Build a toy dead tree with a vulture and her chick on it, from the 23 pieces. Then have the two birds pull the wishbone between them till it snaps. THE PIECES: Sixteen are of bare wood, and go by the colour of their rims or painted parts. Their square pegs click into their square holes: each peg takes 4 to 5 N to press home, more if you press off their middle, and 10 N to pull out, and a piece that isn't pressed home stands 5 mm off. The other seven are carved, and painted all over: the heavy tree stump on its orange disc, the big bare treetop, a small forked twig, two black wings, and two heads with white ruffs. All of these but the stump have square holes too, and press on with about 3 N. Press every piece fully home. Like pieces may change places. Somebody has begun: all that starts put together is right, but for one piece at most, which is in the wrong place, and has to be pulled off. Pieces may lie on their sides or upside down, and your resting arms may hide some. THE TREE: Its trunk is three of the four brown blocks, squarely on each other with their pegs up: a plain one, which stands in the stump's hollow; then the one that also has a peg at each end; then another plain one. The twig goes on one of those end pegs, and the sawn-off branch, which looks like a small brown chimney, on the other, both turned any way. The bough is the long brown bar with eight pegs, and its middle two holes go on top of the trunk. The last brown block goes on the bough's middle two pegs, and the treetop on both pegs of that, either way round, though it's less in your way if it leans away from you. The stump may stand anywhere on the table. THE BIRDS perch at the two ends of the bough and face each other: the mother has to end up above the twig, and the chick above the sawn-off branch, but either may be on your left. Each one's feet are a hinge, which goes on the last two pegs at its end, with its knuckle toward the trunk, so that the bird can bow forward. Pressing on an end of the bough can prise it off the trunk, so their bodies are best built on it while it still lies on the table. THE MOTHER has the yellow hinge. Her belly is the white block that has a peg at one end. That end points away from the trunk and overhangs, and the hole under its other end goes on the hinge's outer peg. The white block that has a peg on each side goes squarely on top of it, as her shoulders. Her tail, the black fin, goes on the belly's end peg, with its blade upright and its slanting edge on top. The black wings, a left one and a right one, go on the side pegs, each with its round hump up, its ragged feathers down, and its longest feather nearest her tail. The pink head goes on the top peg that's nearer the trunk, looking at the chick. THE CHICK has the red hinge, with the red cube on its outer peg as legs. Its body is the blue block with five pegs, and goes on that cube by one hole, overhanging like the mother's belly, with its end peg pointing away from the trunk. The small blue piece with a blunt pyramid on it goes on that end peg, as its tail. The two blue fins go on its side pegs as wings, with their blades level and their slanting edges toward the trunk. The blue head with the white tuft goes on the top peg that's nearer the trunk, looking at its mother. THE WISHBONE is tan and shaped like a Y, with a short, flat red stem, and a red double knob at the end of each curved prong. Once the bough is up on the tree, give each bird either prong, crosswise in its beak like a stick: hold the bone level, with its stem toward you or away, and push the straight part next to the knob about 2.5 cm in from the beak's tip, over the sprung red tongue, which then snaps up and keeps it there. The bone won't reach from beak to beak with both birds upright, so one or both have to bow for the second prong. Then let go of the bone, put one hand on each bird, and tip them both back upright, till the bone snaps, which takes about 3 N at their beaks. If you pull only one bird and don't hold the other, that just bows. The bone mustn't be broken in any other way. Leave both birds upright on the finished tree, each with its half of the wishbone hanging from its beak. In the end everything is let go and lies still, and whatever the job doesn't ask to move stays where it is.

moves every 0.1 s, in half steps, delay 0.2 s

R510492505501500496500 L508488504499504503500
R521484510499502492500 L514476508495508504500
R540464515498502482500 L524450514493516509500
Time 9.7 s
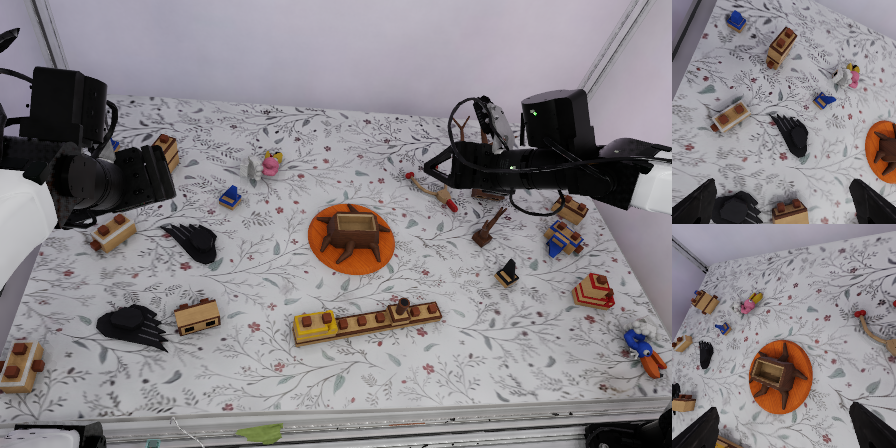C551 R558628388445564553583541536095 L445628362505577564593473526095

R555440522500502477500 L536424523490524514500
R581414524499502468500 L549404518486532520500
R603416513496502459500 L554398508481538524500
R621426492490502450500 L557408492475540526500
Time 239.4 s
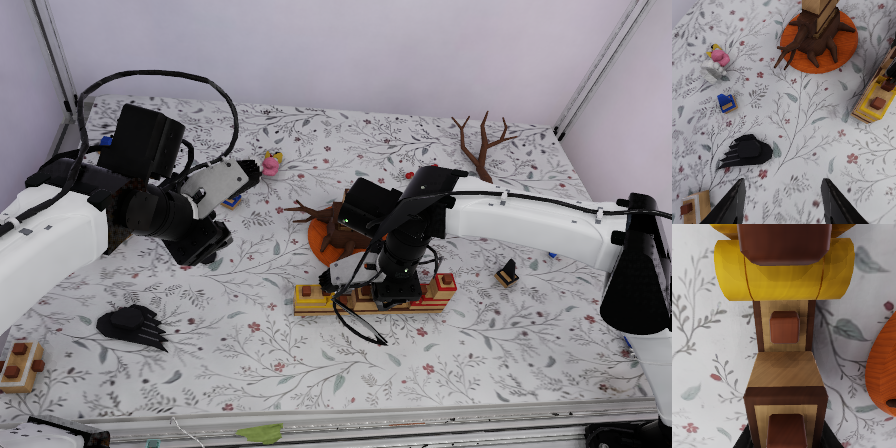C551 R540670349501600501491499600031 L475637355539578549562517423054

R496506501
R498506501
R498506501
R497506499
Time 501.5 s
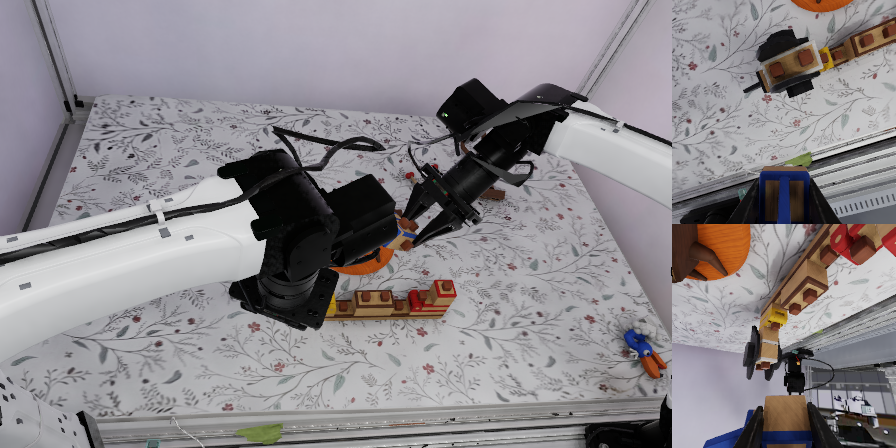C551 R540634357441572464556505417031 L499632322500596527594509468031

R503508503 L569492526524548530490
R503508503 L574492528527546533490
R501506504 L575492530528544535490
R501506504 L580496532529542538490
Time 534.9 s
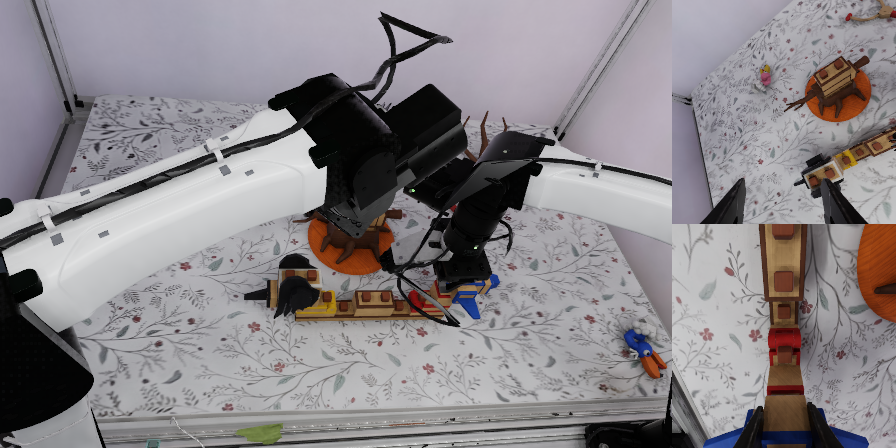C551 R561653349505600502492499600031 L510608351495573569585539465053

R498496501 L546512458523484459500
R498496501 L541514460522484462500
R498496501 L544522458522486460500
R498496501 L542532459519486459500
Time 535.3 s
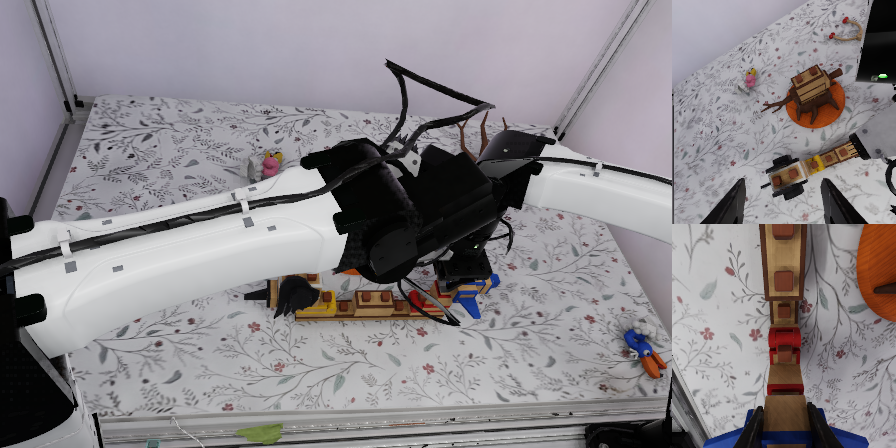C551 R561652349505600502492499600031 L518613343501568574591530471053

R498496501 L536540459518488462500
L532546460516488462500
L528550466516490462500
L521554471515490465500
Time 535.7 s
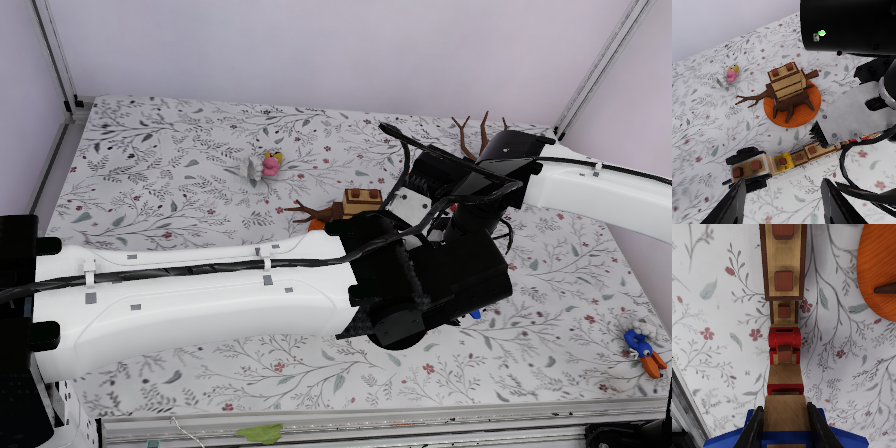C551 R561652349505600502492499600031 L526621336508563577595518476053

L516560473514492467500
L512560474514492467500
L508562476512492470500
L506560483510494475500
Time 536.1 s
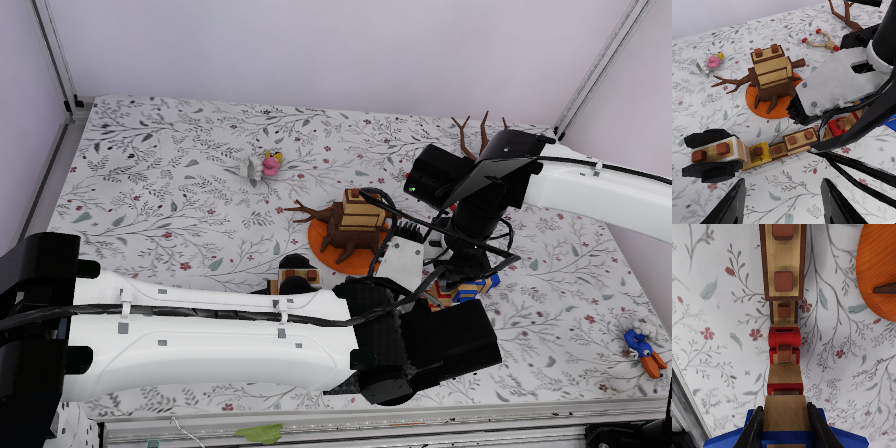C551 R561652349505600502492499600031 L529632330514559580597507478053

L505552492510494479500
L502550499508494486500
L498548501507496491500
L496538499507496495500
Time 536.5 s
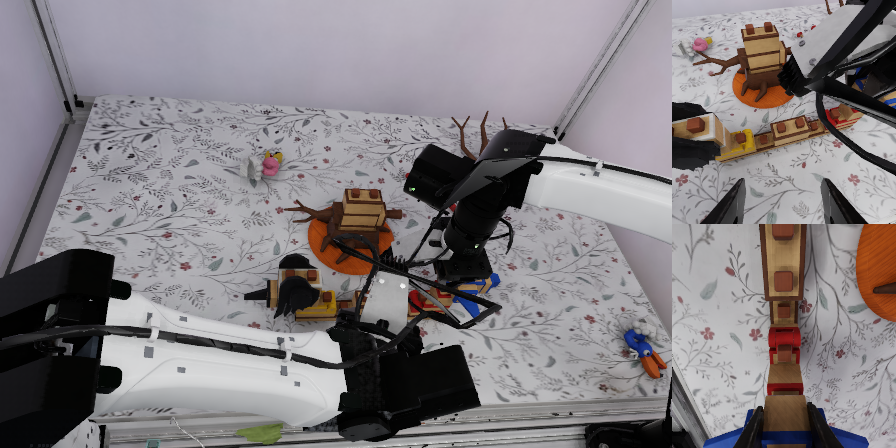C551 R561652349505600502492499600031 L530642327518556581598497480053

L493532498508498497500
L493526498506498498500
L489526500506498500500
L487526500505498502500
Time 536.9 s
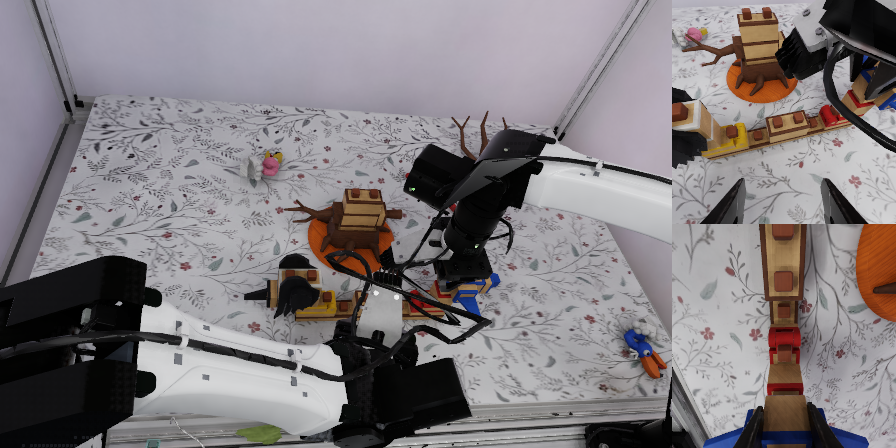C551 R561652349505600502492499600031 L531647327520554582598494481053

L487528500505498502500
L485530499506498504500
L485524499506498504500
L485518499506498504500
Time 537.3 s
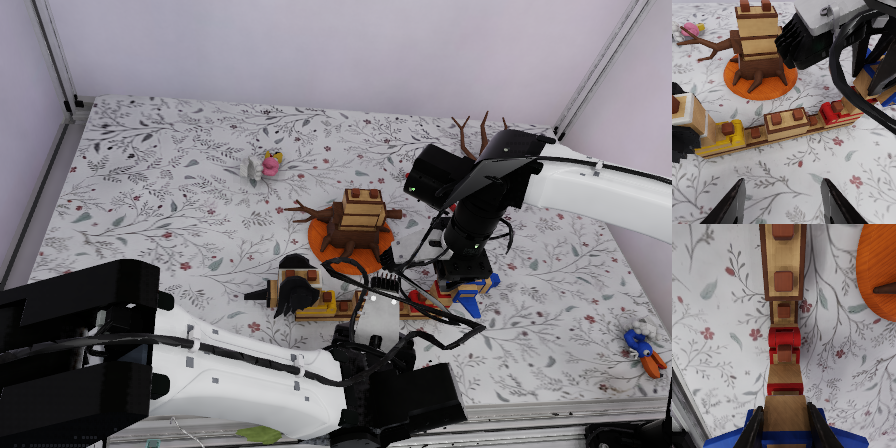C551 R561652349505600502492499600031 L531650327520554582598492481053

L487512498506498504500
L485510499506498504500
L485510499504498505500
L485510499504500505500
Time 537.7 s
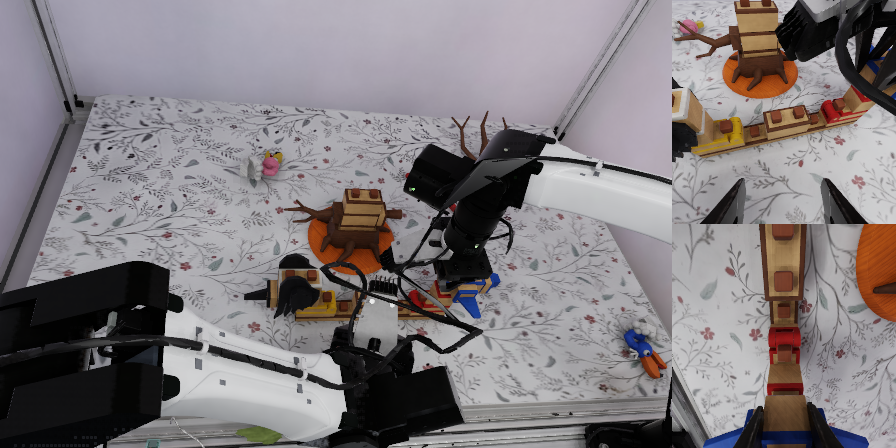C551 R561652349505600502492499600031 L531651327520554582598492481053

L487510498504500505500
L491506499
hold
hold
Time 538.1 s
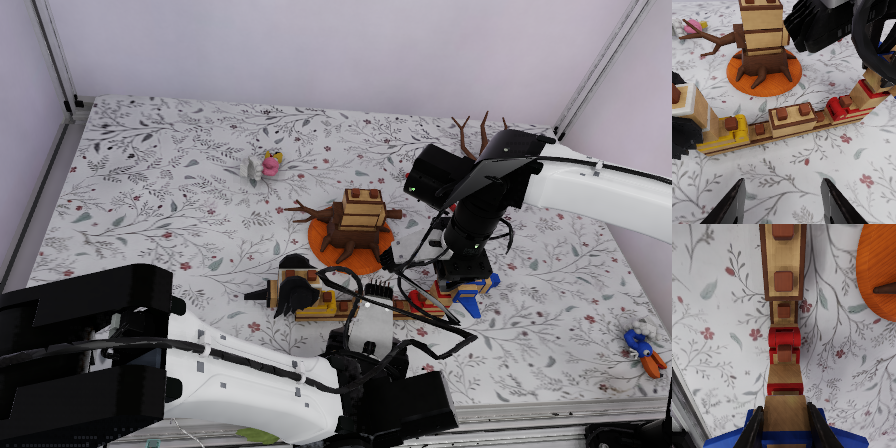C551 R561652349505600502492499600031 L530653326519553583598494481053

hold
hold
hold
R497490499
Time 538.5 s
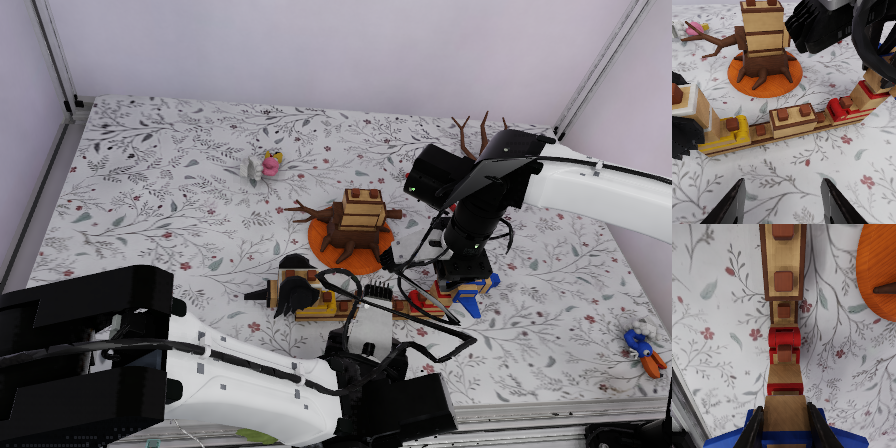C551 R561652349505600502492499600031 L530652326519552583598494481053

R499480496
R498472494
R500470494
R505478492
R511488490496500495490
R516502490495500493490
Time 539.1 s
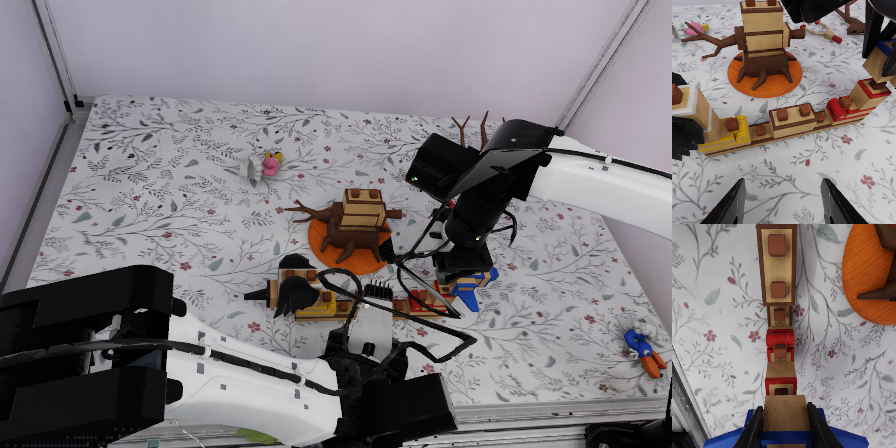C551 R559648350502600503492497600031 L530652326519552583598494481053

R516512492495502493490
R516514496498502494490
R516516496498500494490
R516516498498500494490
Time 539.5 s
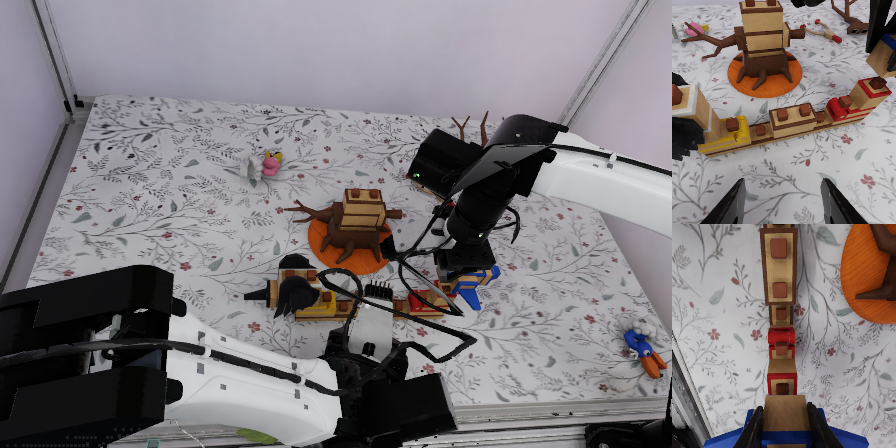C551 R559647350502600502492498600031 L530652326519552583598495481053

R516518498498500494490
R516516498498502494490
R516516498498502494490
R516516498498502494490
R516516498498502494490
R515512499
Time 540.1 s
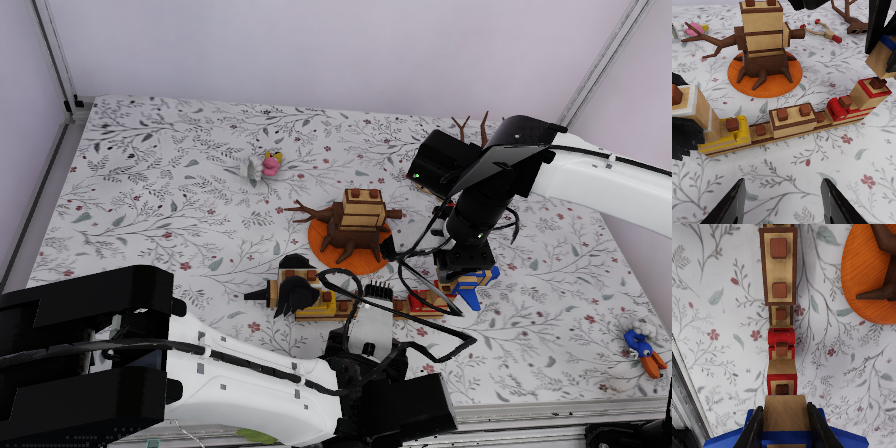C551 R559647350502600502492498600031 L530652326519552583598495481053

R508504499
hold
R503496501
R501494502
